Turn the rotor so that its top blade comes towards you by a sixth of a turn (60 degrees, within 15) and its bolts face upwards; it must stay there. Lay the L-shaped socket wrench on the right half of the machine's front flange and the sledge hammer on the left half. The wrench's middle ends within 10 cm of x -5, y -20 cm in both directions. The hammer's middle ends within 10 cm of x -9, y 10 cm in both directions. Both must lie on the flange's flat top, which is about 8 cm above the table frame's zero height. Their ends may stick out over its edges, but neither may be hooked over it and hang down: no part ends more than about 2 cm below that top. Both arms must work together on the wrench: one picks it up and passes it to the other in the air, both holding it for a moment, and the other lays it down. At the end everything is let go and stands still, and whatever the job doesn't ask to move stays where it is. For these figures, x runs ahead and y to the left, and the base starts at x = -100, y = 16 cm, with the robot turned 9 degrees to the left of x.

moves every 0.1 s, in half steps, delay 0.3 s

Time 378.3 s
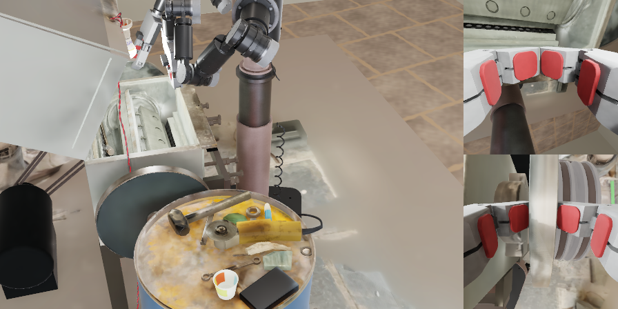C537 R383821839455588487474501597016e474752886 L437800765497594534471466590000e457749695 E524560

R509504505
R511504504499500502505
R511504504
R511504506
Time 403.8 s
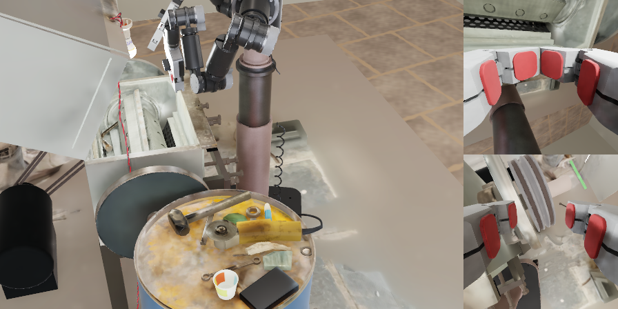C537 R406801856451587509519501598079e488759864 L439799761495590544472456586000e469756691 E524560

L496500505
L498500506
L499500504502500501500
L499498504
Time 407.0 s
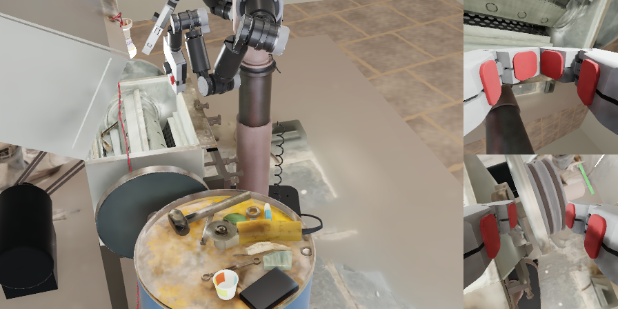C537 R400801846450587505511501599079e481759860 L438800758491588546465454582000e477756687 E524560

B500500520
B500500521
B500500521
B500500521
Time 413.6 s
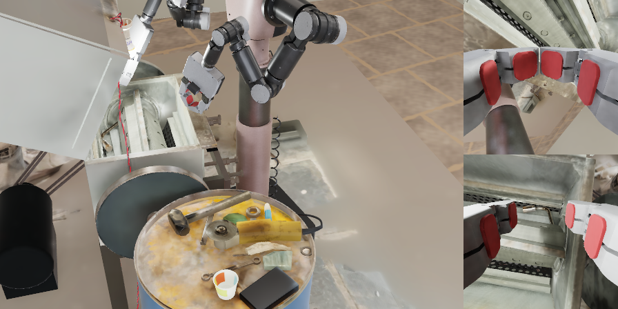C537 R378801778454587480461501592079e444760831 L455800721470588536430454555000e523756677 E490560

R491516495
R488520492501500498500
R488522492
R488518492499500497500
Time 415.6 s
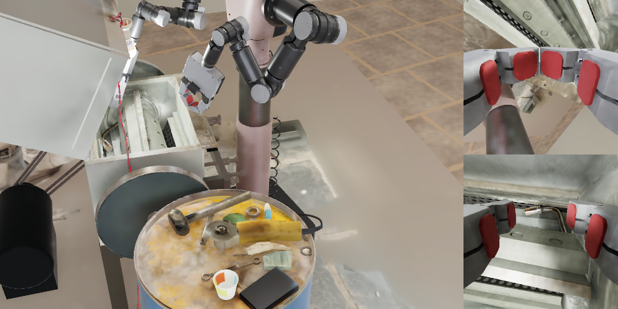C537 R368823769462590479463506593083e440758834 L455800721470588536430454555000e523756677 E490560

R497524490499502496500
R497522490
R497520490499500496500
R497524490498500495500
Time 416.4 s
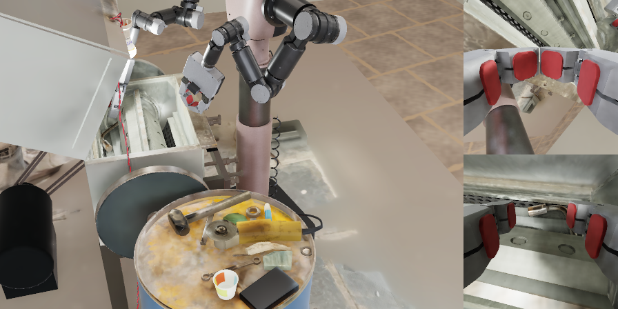C537 R366834765466591477464510593083e438757833 L455800721470588536430454555000e523756677 E490560

R499518491499500497500
R496518492499500497500
R498518493499500496500
R498514495
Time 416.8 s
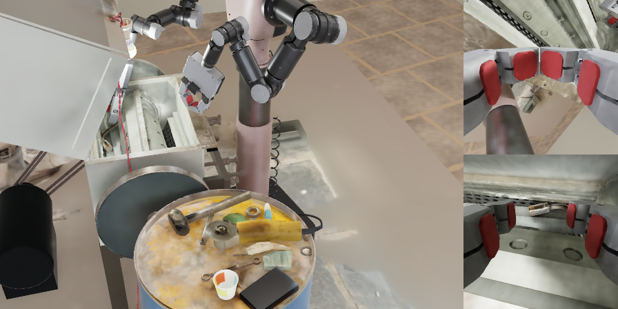C537 R366839763468592477465511593083e437755832 L455800721470588536430454555000e523756677 E490560

R498512495499500497500
R498512493
R498510495
R499510497499502497500
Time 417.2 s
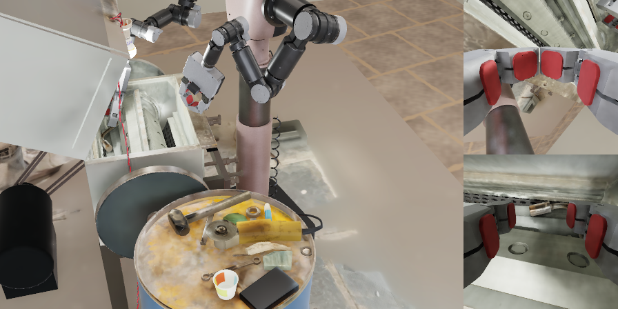C537 R365843761471593476466513593083e435754831 L455800721470588536430454555000e523756677 E490560

R499510496
R497508497
R499504497
R499504497
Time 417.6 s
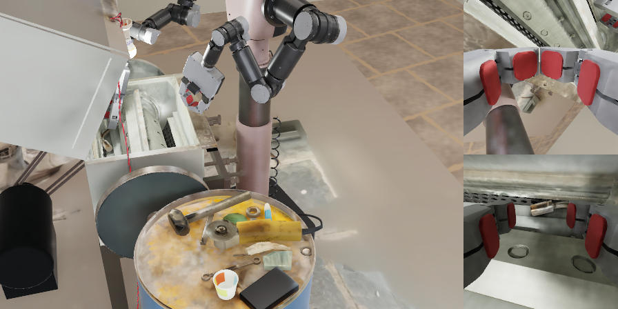C537 R365846760472593476466514593083e434753830 L455800721470588536430454555000e523756677 E490560

R499506497
R499504497
R501504498499500497500
R501504498
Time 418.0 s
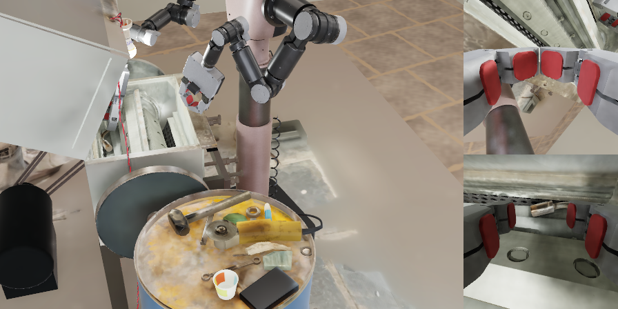C537 R364847760472593476466514593083e434752830 L455800721470588536430454555000e523756677 E490560

R499502497
R499502497
R498504499
R498504499
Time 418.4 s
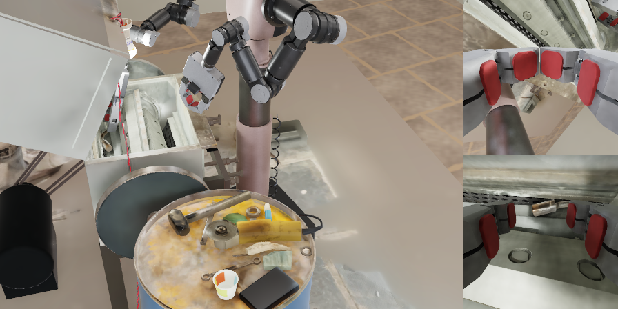C537 R365848759473593475467515593083e433751829 L455800721470588536430454555000e523756677 E490560

R501504498
R499502497
R499502497501500498500e489490501
R499502497
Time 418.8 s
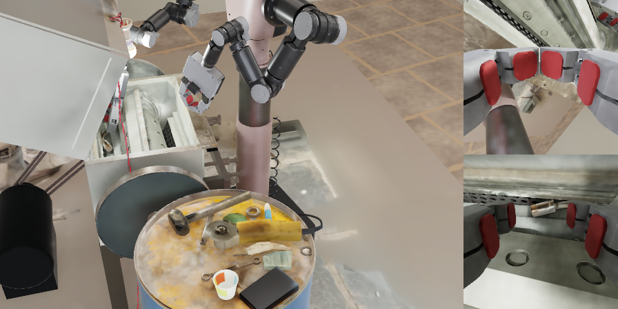C537 R364849759473593475466515593083e433751829 L455800721470588536430454555000e523756677 E490560

R498502499
R498504499
hold
hold
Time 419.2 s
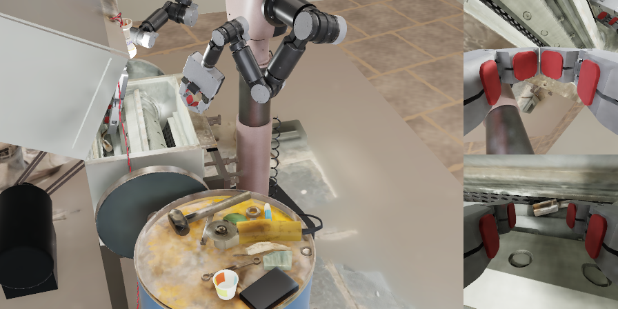C537 R365850758474593475467516593083e432750829 L455800721470588536430454555000e523756677 E490560

hold
hold
hold
hold
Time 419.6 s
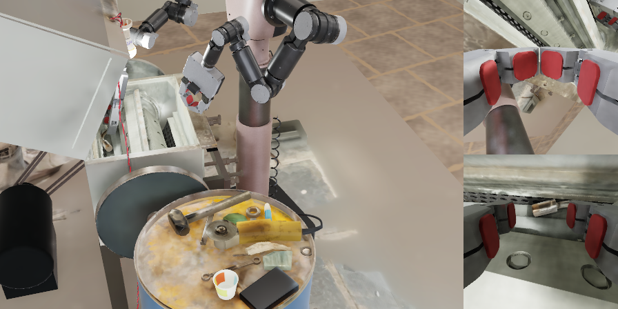C537 R364851758474593475467516593083e431749829 L455800721470588536430454555000e523756677 E490560

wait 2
R500502500
R498506499
R499514497499500497500
R497518497
R494520498
R495522496
R497514497
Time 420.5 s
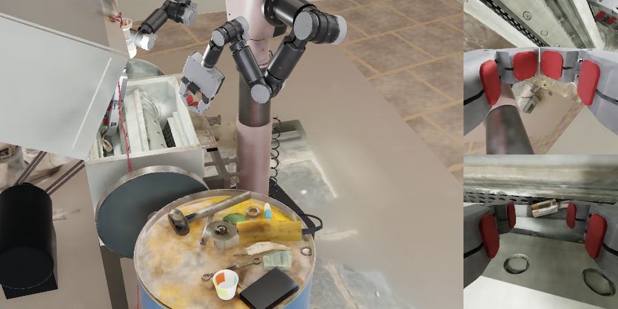C537 R364853758475593475467516593083e431748828 L455800721470588536430454555000e523756677 E490560

R499510497
R497514497
R499512497501500498500e489474482
R496510499e487470481
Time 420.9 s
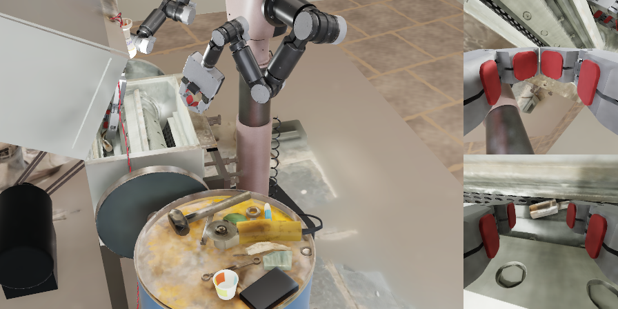C537 R363857757475593475467516593083e429745826 L455800721470588536430454555000e523756677 E490560

R494510498
R498510499
R499510497
R498510499e492470480
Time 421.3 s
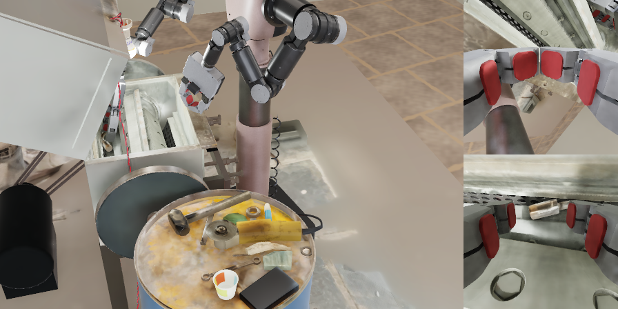C537 R362860757476594475467517593083e428741822 L455800721470588536430454555000e523756677 E490560

R498508499
R499504497
R497506497
R500508500
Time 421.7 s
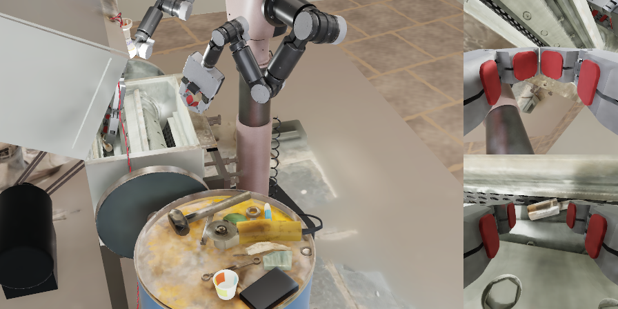C537 R362862757475594475467516593083e427736819 L455800721470588536430454555000e523756677 E490560

R500510500
R498508499
R498506499
R497504501
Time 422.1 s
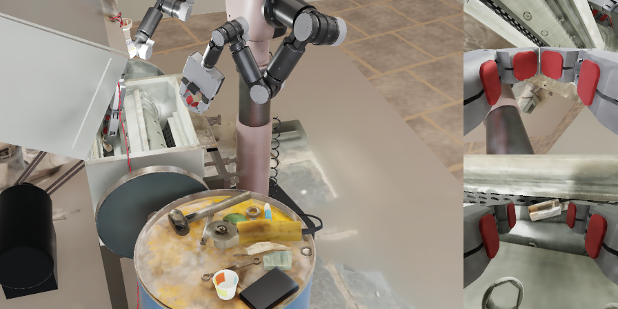C537 R362863756476594475467517593083e427737818 L455801721471589536430454555000e522757677 E490560

R498504499
R500506500
R498506499
R498506499 Le495510502
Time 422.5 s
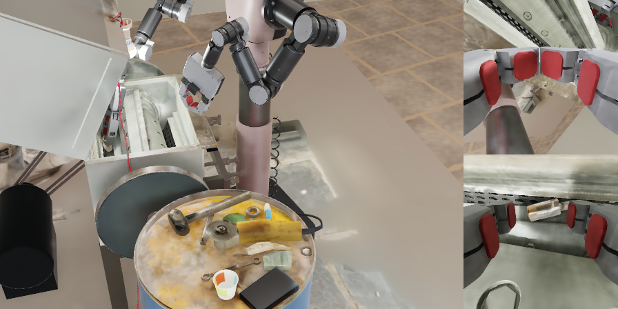C537 R362864756475594475467516593083e426738818 L455801721470589536430454555000e521757677 E490560

R499506497
R500506500
R498506499
R497506501
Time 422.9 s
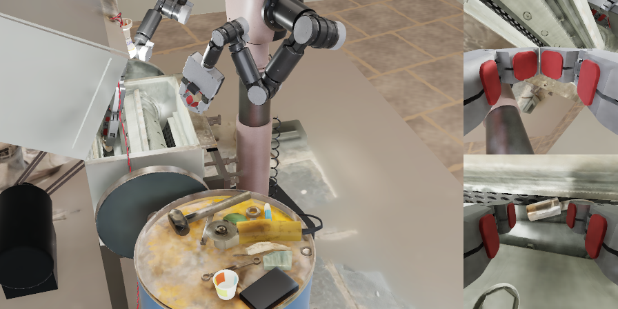C537 R361865756476594475467516593083e426739818 L455801721470588536430454555000e520758678 E490560

R498506499
R500506500
R500504500
hold
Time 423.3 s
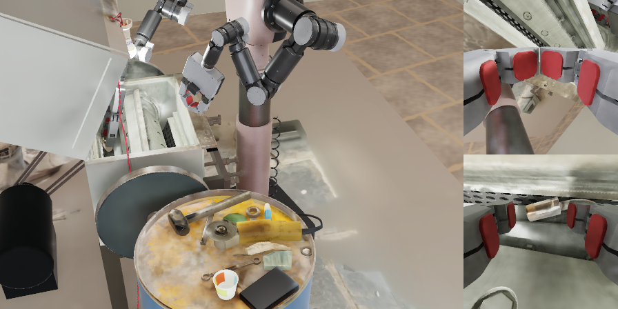C537 R361866756476594475467516593083e425740818 L455801721470589536430454555000e520759678 E490560

hold
hold
hold
hold
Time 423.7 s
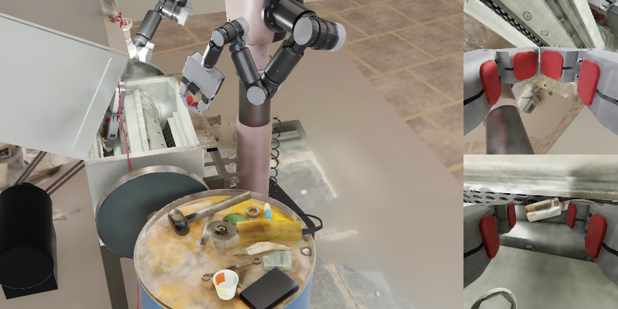C537 R361866756476594475467516593083e425740818 L455800721470589536430454555000e520758678 E490560

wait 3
R500502500
R502504501
R502504501
R502506501
R502506501
R503504499
R500504500
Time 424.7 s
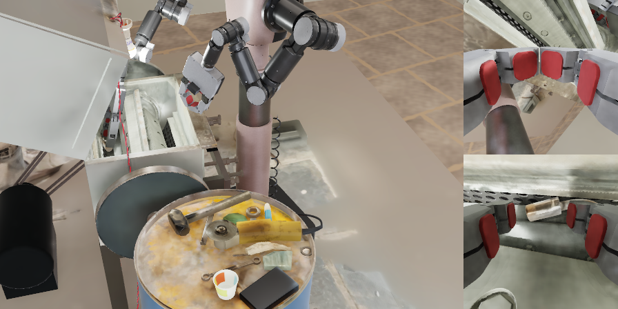C537 R361866756475594475467516593083e425740818 L455800721470589536430454555000e520758678 E490560

R500506500
R500504500
R500504500
R500506500
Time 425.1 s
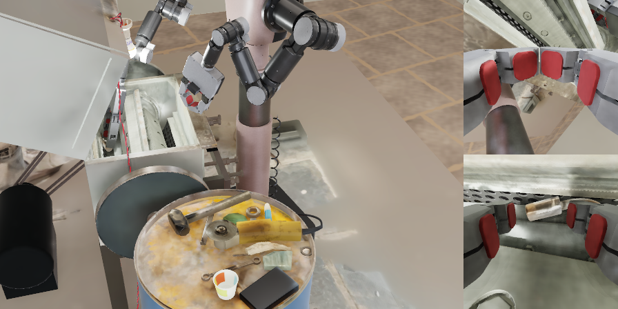C537 R362867756475593474467517593083e425740818 L455800721470589536430454555000e520758678 E490560

R500506500
R499506497 Le502508501
R500504500 Le502504501
R500504500
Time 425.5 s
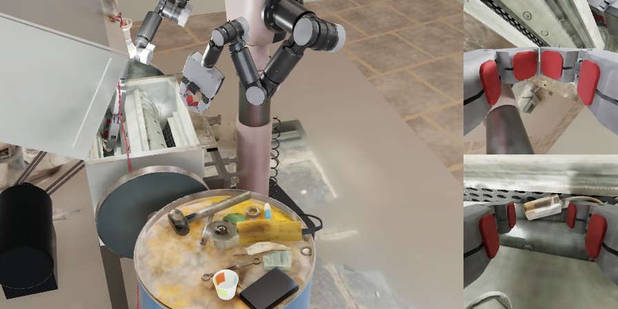C537 R362868756476594475467516593083e425741818 L455800721471589536430454555000e519759678 E490560

R500506500
R500506500
hold
R500500500
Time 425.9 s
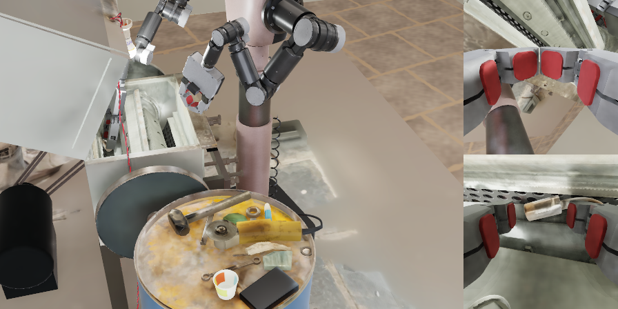C537 R362868756475593474467517593083e425741818 L455800721471589536430454555000e519759678 E490560

R500500500
hold
hold
hold
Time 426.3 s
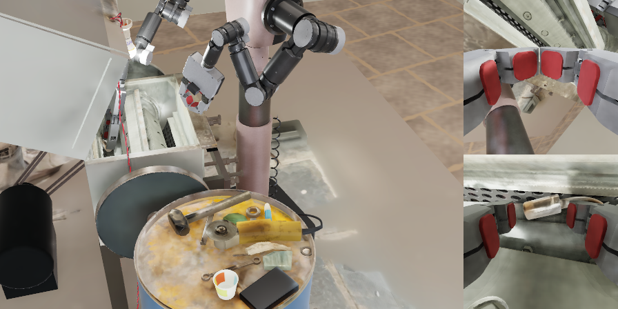C537 R362869756476594475467516593083e425742818 L455801721471589536430454555000e518760678 E490560

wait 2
R501500496
R503498492
R503498492498500499500
R503500492
hold
R501500496498498499500
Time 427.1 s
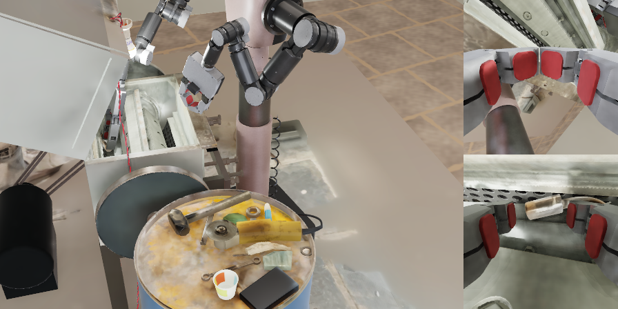C537 R362869755476594475467517593083e425742818 L455800721471589536430454555000e518759678 E490560

R502500494
R500500494
R501502496498500499500
R502500494
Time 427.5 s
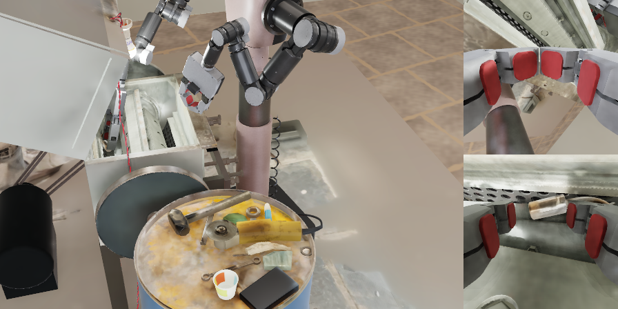C537 R362868754476593473466518592083e425742818 L455800721471589536430454555000e518759678 E490560

R500500494
R499502496
R501502496
R501500496498500499500
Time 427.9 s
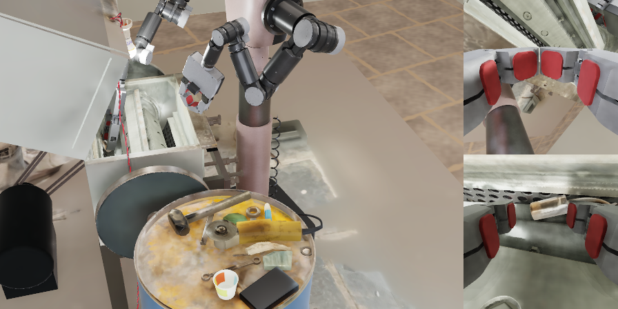C537 R362868753476593472466519592083e425742818 L455800721471589536430454555000e518759678 E490560

R501500496
R501502496
R501502496498498499500
R501502496
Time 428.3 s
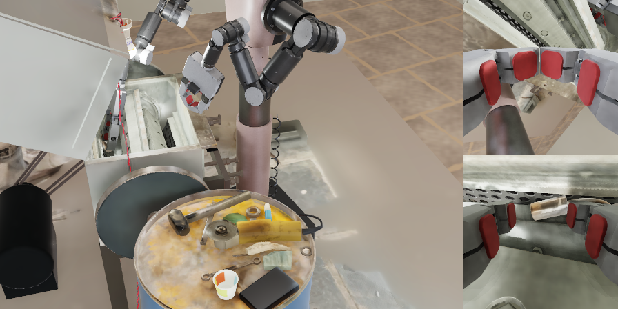C537 R363868752476593472467520592083e425742818 L455800721471589536430454555000e518759678 E490560

R499500496
R501500496
hold
hold
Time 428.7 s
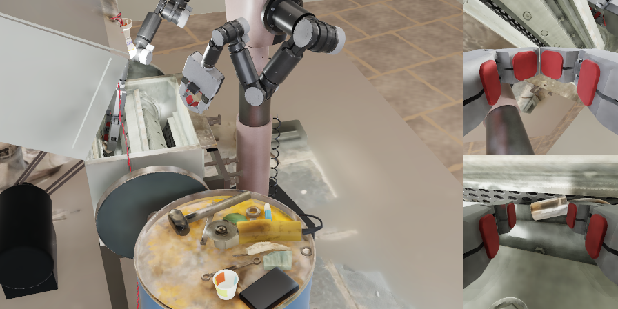C537 R363868751477593470466521592083e425742819 L455800721471589536430454555000e518759678 E490560

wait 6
R501500496
R502500494
R501502496
R501502496498500499500
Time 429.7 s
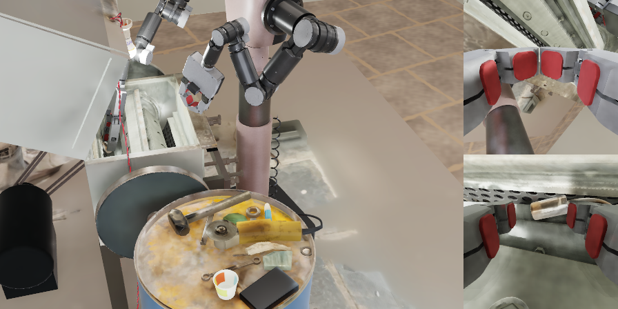C537 R363868751477593470466521592083e425742819 L455800721471589536430454555000e518759678 E490560

R502500494
hold
R501502496
R503502497498498499500
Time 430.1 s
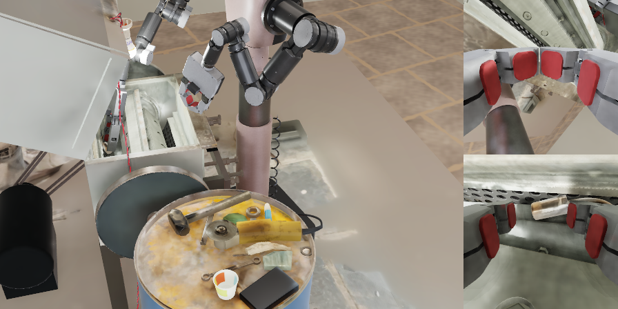C537 R363868750477592470466522592083e425742818 L455800721471589536430454555000e518759678 E490560

R503500497
hold
R501502498
R501502496
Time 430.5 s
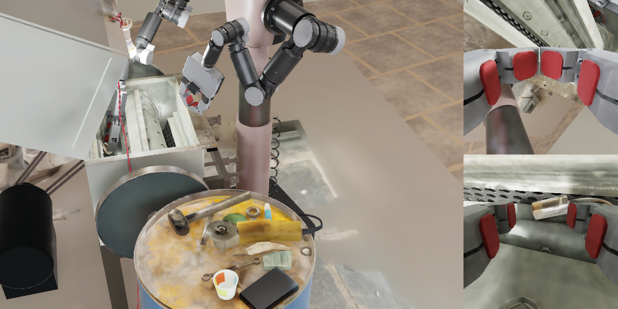C537 R364868749477592468465523591083e425742818 L455800721471589536430454555000e518759678 E490560

R501502496
R501502498
R503502497498500499500
R503500497
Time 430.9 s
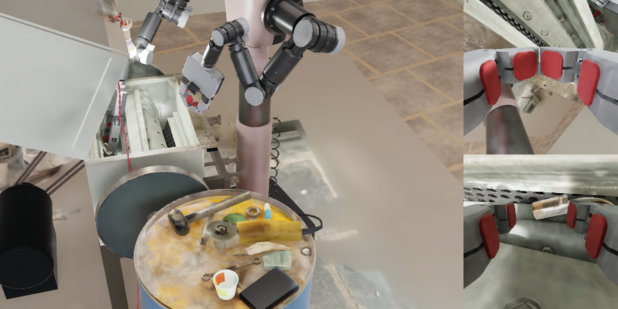C537 R364868748477592468466523591083e425742818 L455800721471589536430454555000e518759678 E490560

R501500496
hold
hold
hold
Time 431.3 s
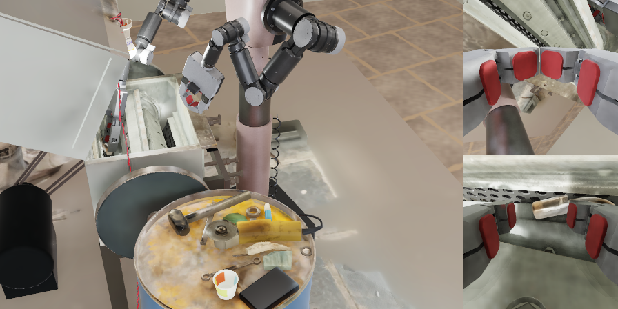C537 R365867748478592468466524591083e425742818 L455800721471589536430454555000e518759678 E490560

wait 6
R501502496498498499500
R503500492
R503500492
R501500492498500499500
R501500492496500499500
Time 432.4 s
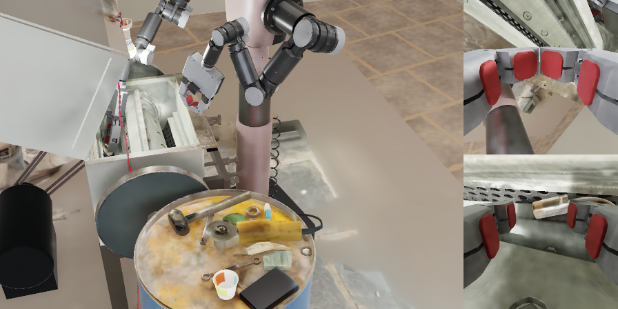C537 R365867747478592467465524590083e425743819 L455800721471589536430454555000e518759678 E490560

R501500492
R500500494499498497500
R501500492
R498502493
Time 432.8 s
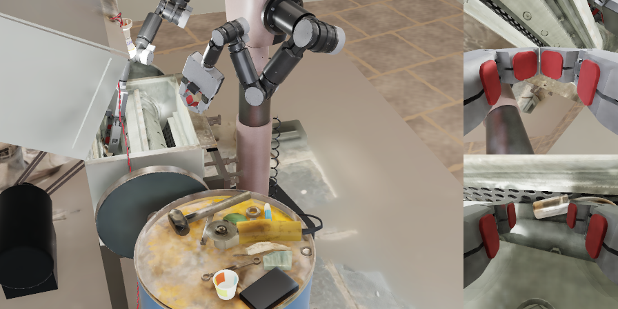C537 R365867745478591465465526590083e425743819 L455800721471589536430454555000e518759678 E490560

R501502496
R500500494498500499500
R500500494
hold
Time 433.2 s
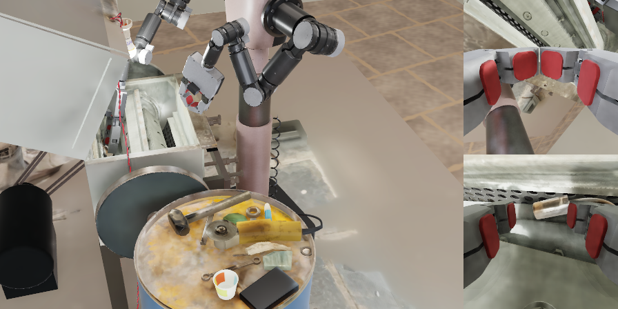C537 R365867744479591464465527590083e424744819 L455801721471589536430454555000e517760679 E490560

R501502496498498499500
R502502494
hold
R499500496
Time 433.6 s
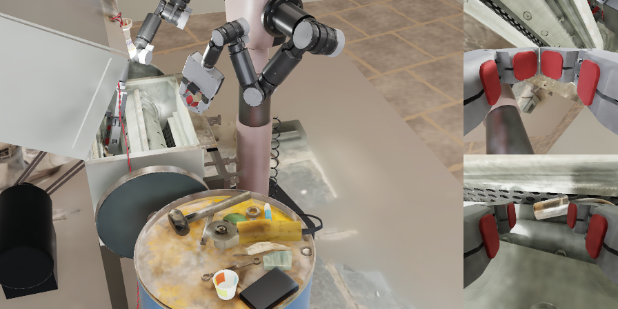C537 R366867743479591463464528589083e424743818 L455800721471589536430454555000e517760679 E490560

R499500496
R499502496
R499502496
R500502494498498499500
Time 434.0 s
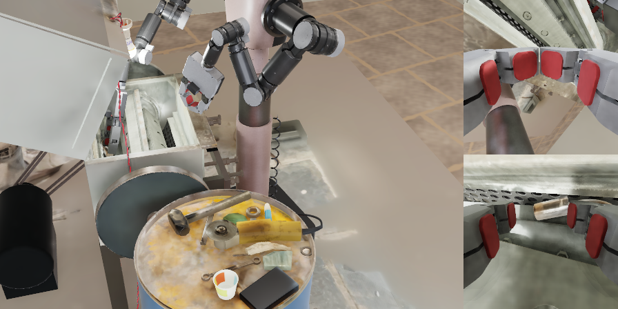C537 R366867743479590462464529589083e424744819 L455800721471589536430454555000e517760679 E490560

R502500494
R501500496
hold
hold
